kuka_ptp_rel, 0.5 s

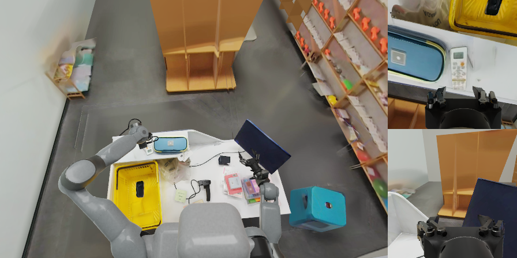R joints -82 66 51 108 23 -19 -25, 528 -336 282, 92 25 -29, 26 -97 -2, 89. L joints -61 -51 115 -88 16 -22 43, 602 318 339, 32 11 -94, -31 95 0, 65. Camera 50 -5 1488, 47 0 -88, -2 -100 -2

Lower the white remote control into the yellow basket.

L: PTP_REL {A1 9.19, A2 -2.10, A3 -0.73, A4 6.63, A5 3.97, A6 2.04, A7 -5.08}
L: GRIP(57.8)
